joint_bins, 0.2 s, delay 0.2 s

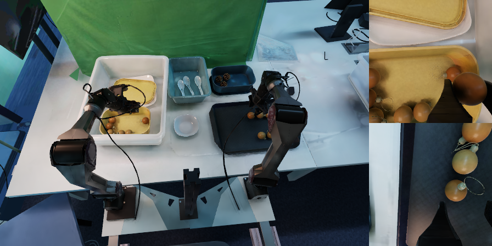R joints -12 105 -77 2 65 66, 351 -372 83, 0 0 -100, -98 -20 0, 51. L joints -2 89 -62 -23 47 13, 358 223 135, 35 -29 -89, -10 -96 28, 36. Camera -179 15 893, 51 -3 -86, -7 -100 -1

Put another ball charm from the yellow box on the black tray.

128 128 128 128 128 128 132 129 129 126 126 131 132 65
